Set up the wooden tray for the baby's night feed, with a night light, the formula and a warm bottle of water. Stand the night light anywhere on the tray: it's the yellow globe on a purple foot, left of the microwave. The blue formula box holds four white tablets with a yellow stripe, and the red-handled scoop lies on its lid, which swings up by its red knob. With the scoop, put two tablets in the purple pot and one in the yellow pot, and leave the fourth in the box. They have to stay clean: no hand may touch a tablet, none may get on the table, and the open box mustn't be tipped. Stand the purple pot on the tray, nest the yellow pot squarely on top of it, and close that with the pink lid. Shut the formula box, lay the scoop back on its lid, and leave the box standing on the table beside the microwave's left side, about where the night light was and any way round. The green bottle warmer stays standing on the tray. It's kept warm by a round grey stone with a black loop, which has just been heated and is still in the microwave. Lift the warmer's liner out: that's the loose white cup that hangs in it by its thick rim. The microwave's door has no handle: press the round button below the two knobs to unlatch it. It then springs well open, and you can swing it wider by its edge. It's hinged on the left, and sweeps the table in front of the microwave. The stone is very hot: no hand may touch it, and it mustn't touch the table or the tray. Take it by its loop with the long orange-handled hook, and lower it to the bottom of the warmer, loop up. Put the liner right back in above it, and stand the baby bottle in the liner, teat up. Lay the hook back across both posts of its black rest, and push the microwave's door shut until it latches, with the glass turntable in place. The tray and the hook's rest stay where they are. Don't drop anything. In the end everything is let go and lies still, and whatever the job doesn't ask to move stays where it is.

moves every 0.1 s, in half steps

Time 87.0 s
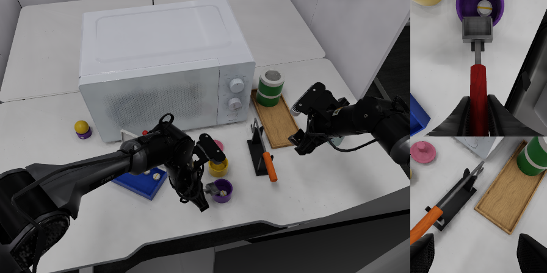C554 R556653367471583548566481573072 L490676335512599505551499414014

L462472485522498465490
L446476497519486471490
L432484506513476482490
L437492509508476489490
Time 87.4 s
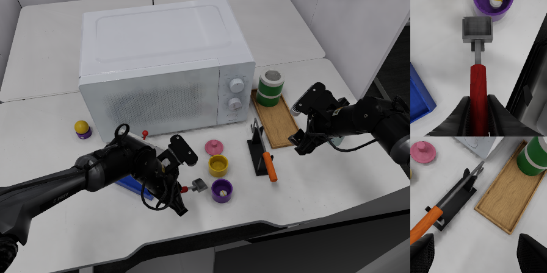C554 R556653367471583548566481573072 L480673334523596515556499417014

L433496513503472494490
L427500514501468496490
L432500515500468498490
L429502514500468498490
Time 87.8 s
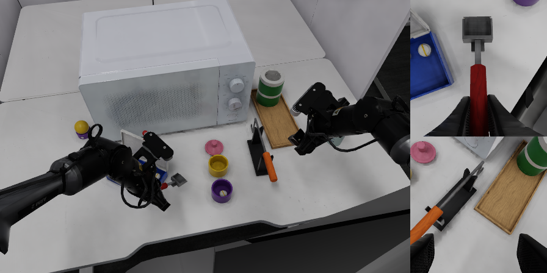C554 R556653367471583548566481573072 L469673336521596518569498428014

L420502515500466500490
L425502513502470500490
L423502513500470502490
L421504513500470502490
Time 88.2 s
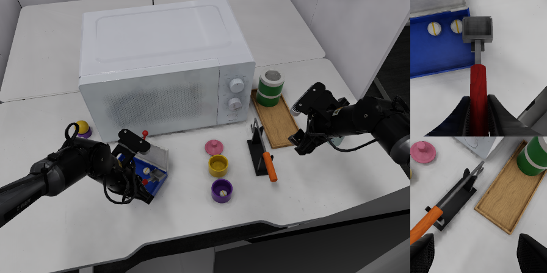C554 R556653367471583548566481573072 L456673338517596520581498441014

L425506511500470502490
L444520509497478504490
L464530506497486504490
L476536508497490504490
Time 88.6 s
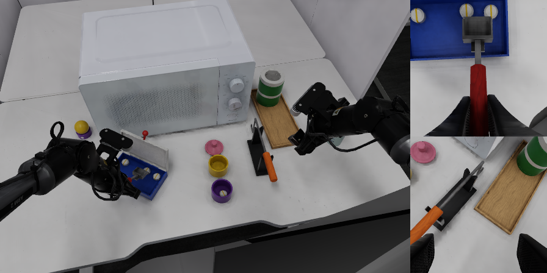C554 R556653367471583548566481573072 L448676339513597520587498451014

L482536509498492502490
L486528508498494502490
L491524507
L493522505
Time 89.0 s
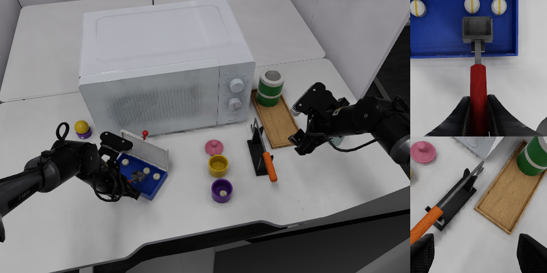C554 R556653367471583548566481573072 L447680340512598518588498452014

L495522505500498502490
L495522505
L497522506
L497518504
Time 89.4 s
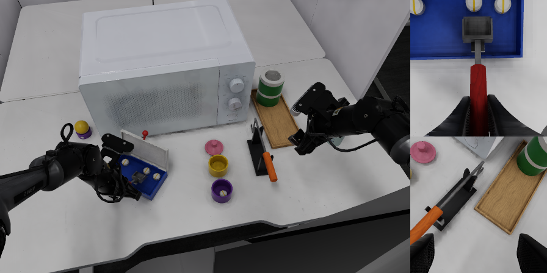C554 R556653367471583548566481573072 L446683340511598518588498453014

L495512503
L496506501
L496506501
L496506501
L496506501
L496506501
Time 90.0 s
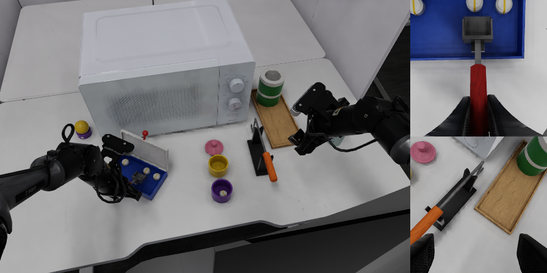C554 R556653367471583548566481573072 L446684341511598518588498453014

L496506501
L496504499
hold
hold
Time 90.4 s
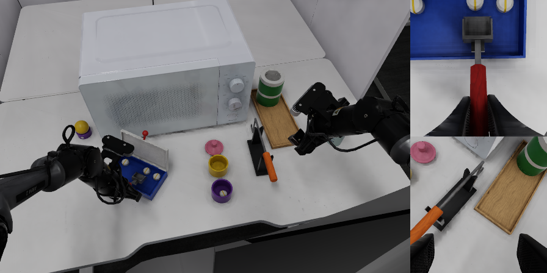C554 R556653367471583548566481573072 L446684340511598518588499453014

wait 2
L497504504498500502490
L495508505
L495510505
L500500500
L500500500
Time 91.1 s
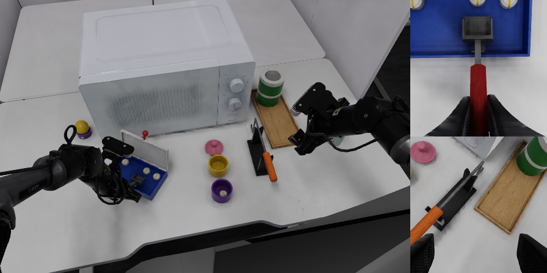C554 R556653367471583548566481573072 L445686340510598517588499453014

hold
hold
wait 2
L502500502
L502504502
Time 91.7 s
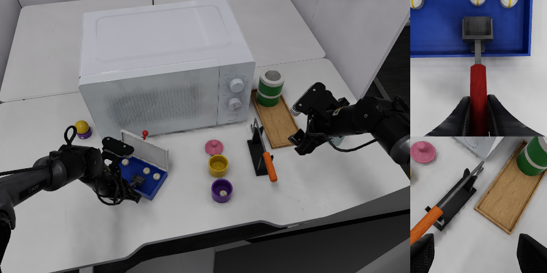C554 R556653367471583548566481573072 L445686340510598517589499453014

L502508502
L502512502
L502516502
L502516502
